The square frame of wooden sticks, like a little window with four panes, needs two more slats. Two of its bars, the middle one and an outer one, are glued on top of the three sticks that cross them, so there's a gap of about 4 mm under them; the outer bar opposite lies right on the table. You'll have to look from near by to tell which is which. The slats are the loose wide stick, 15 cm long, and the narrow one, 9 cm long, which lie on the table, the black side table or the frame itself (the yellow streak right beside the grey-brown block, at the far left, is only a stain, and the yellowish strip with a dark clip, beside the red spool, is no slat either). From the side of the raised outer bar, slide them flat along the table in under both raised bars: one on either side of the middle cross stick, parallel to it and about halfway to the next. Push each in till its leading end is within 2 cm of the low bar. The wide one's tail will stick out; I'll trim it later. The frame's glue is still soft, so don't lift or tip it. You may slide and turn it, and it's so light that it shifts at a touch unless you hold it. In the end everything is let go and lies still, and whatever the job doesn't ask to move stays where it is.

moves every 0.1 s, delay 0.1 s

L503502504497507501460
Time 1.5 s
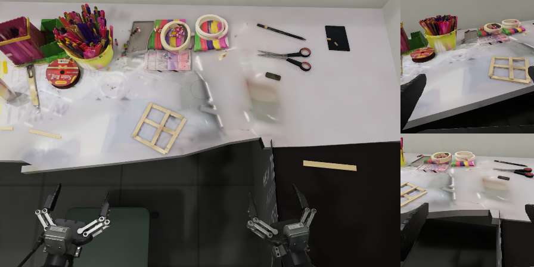C572 R546677280484526595599500516101e571652117 L445675281514525596599499486100e406647122

L507505509494514501460
L504503513494516503460
L503504513494515504460
L504504514494515504464
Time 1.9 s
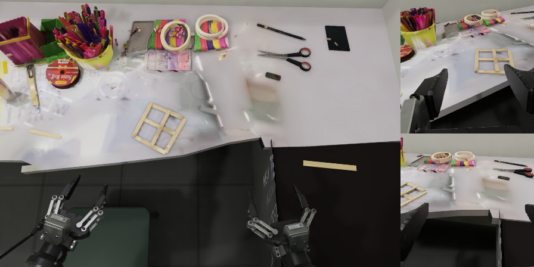C572 R546677280484526595599500516101e571652117 L450678284534535587594498465047e396645131

L504504514494516504477
L503504514495516505491
L503505514495515505500
L505506513494516505500
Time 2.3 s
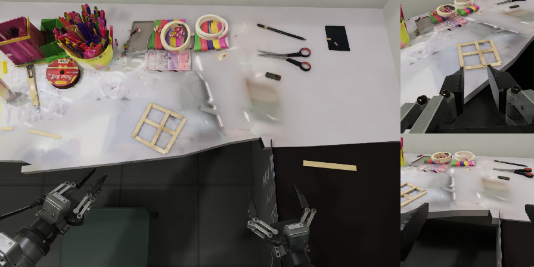C572 R546677280484526595599500516101e571652117 L453680289551545573583499444024e384642146

L504505514494516505500
L503505515495515506500
L504506514496515506500
L505506514496516506500e487486549
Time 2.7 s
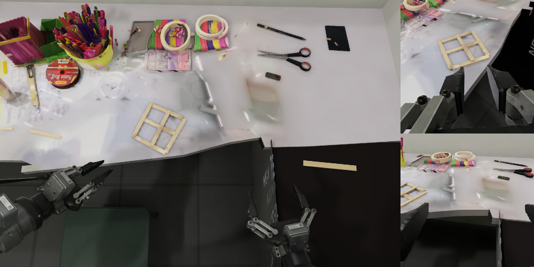C572 R546677280484526595599500516101e571652117 L457683292563554556567499426024e377638164

L504507515496516507500e491487550
L503507515496516507500
L504507514496515507500
L505506515497515507500
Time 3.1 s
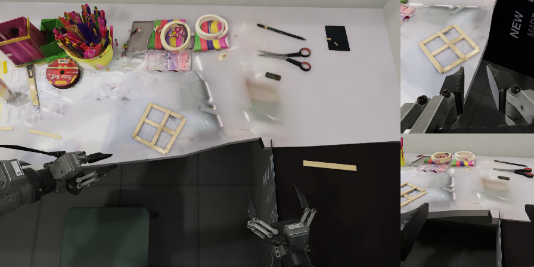C572 R546677280484526595599500516101e571652117 L460686296568564536547499412024e375635183

L507506515498515507500
L506506516498515507500
L506506515498516507500
L505506515498516507500
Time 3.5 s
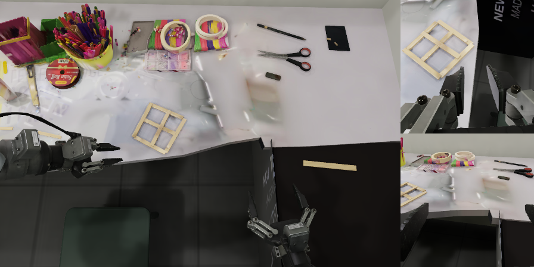C572 R546677280484526595599500516101e571652117 L463690300567572517525499403024e380634201

L505507515499515507500
L506507515499515507500
L506508514499515508500e518481542
L506508514500515508500e519478541
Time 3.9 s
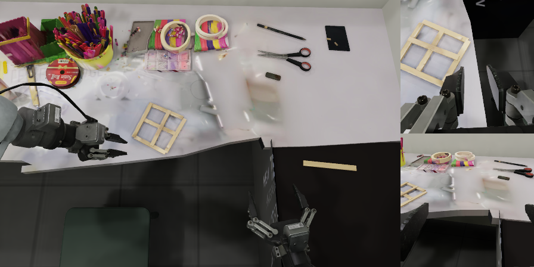C572 R546677280484526595599500516101e571652117 L466693304562579500502499400024e388631218

L503509513501516508500
L504511513501516508500
L505511513501515508500
L506511513501515508500e528478533
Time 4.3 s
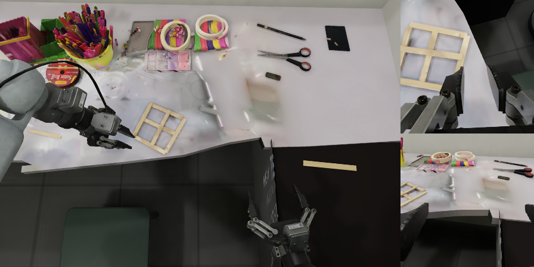C572 R546677280484526595599500516101e571652117 L468697308551585488477500403024e398624232

L505512512502514507500e527476530
L499509509502509506500
L498509506501505504500
L499510504500505503500
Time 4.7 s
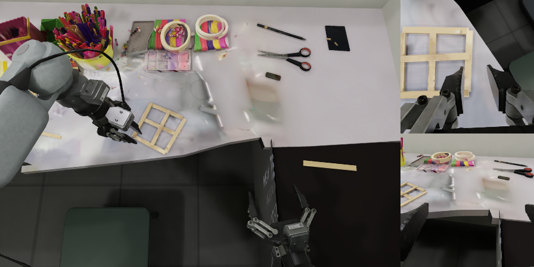C572 R546677280484526595599500516101e571652117 L470701312542589483463500407024e406618241

L501509503500504502500e511489510
L501507504501503502500e507487509
L496508504501504503500
L500507503501504502500
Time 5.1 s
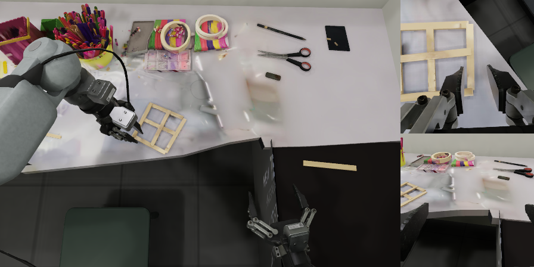C572 R546677280484526595599500516101e571652117 L470705313539590481457499409024e410615245

L501507503500503502500
L500504502e507491506
L500502501e501491504
L495501501
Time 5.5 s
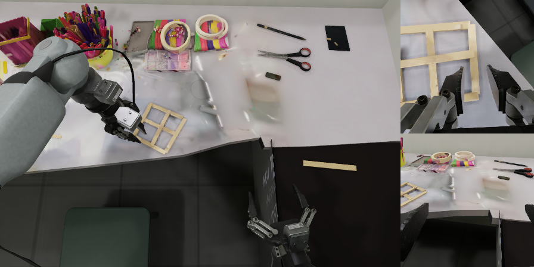C572 R546677280484526595599500516101e571652117 L471706313537591480455499411024e414614246

L497501501
hold
hold
hold
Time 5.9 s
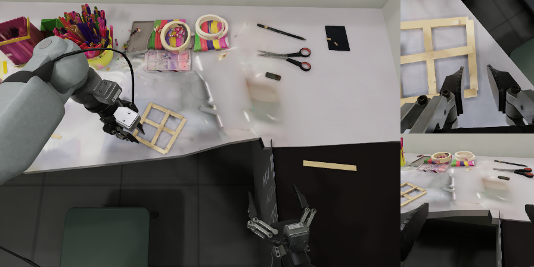C572 R546677280484526595599500516101e571652117 L471707313537591480455499411024e414614247

hold
L501506501
L502512501
L502515500
L501512499
L500509499e503496503
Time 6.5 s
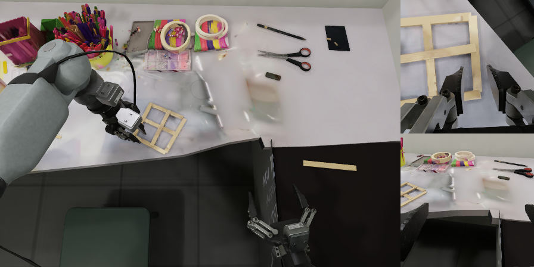C572 R546677280484526595599500516101e571652117 L471711314537591480455499411024e416615247

L500509499e503495503
L496508500
L498506500
L500505500
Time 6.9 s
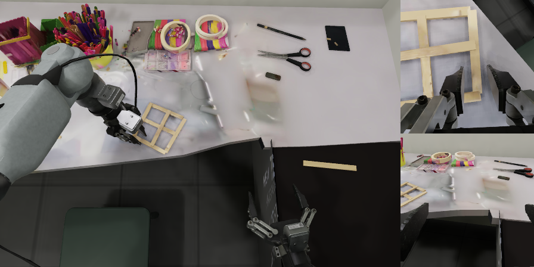C572 R546677280484526595599500516101e571652117 L471713314537591480455499411024e418614248

L501507499
L501507499
L500505498e501497502
L499503499e499496501
